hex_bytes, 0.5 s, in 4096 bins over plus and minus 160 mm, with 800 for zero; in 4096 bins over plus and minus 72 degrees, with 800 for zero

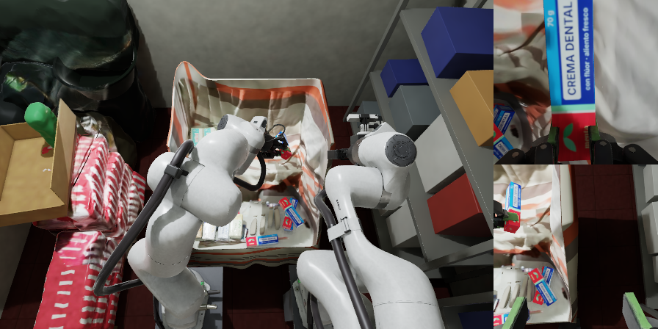R 338 833 494, 1 87 49, 100 -2 2, 91. L 175 1079 651, 73 68 7, 64 -71 29, 30. Camera 1240, 1 88 48, 100 -1 0

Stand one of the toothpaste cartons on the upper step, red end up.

80080080080080080000A9999959326B86AA3D0FF4
